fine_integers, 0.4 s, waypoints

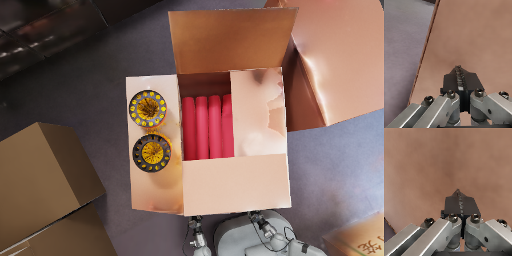R 311 30 422, 86 34 -38, 47 -83 32, 0. L 372 349 424, 92 -5 -38, 11 -91 39, 0. Camera 723 268 1794, 8 -2 -100, -24 -97 0
31121,3038,42151,-24282,-9219,-17395,0,37163,34881,42419,23600,4557,15669,0

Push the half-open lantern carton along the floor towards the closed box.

30999,2633,42079,-24286,-9217,-17389,0,37254,34846,42413,23576,4573,15684,0
